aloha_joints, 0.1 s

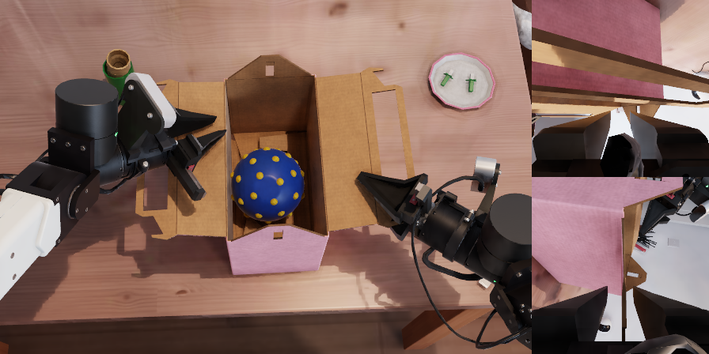R joints 19 70 15 42 -31 74, 281 -109 172, 62 76 -18, 1 22 97, 29. L joints -19 85 52 -1 34 22, 360 79 184, 46 -75 -48, 85 52 -1, 21. Camera -2 29 885, 39 -2 -92, -4 -100 0
[-0.340, 1.485, 0.907, -0.018, 0.599, 0.381, 0.24, 0.325, 1.229, 0.262, 0.734, -0.536, 1.297, 0.33]

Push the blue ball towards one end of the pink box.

[-0.339, 1.470, 0.922, -0.038, 0.585, 0.372, 0.23, 0.314, 1.209, 0.257, 0.723, -0.514, 1.302, 0.34]
